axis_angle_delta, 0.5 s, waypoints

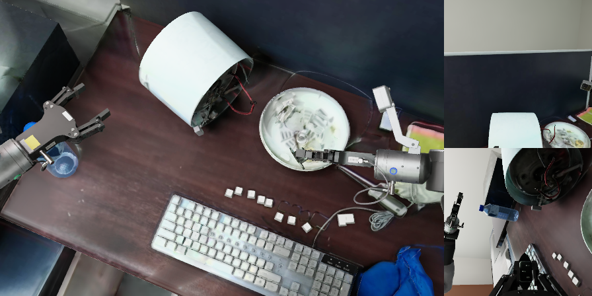R 474 30 183, -15 93 -33, 37 -25 -90, 16. L 370 413 310, 91 -41 -10, -41 -91 3, 64. Camera 113 54 1089, 32 13 -94, 38 -92 0

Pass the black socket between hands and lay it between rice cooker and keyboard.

right position: 0.0 0.0 0.0; rotation: -0.84 -0.27 0.46 0.1; gripper: 0.0
left position: -2.4 2.7 1.6; rotation: 0.95 0.11 0.30 2.6; gripper: 6.6
